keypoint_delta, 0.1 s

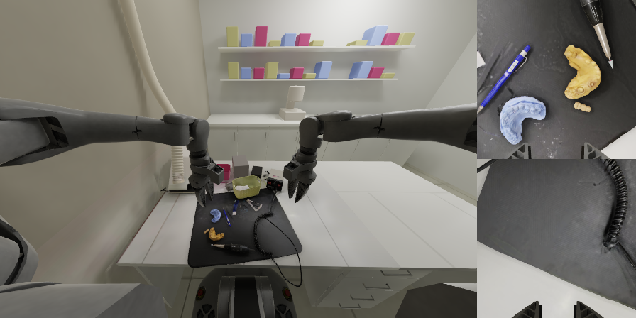R 256 467 442, 0 100 0, -53 0 85, 23. L -143 467 423, 0 100 0, -47 0 -88, 36. Base. Camera 646, 0 50 86, 100 0 0

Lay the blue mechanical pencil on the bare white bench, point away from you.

R500500500498500504502500496 L500500500498500496502500504 B510500500
